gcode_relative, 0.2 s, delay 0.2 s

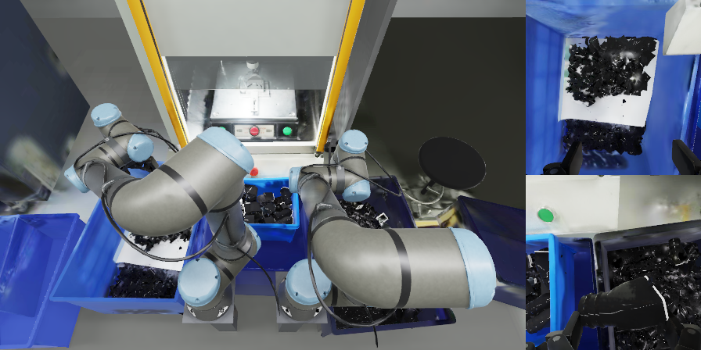R 377 -278 495, 16 0 -99, 0 -100 0, 77. L 391 418 535, 0 0 -100, 0 -100 0, 87. Camera -197 -25 1441, 55 0 -84, 0 -100 0

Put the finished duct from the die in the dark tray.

T1 G91 G1 X-18.2 Y-41.3 Z-29.3 A0.0 B1.8 C-0.1 S37.2
T2 G91 G1 X-7.4 Y-54.1 Z-7.5 A0.0 B-0.1 C0.9 S87.3
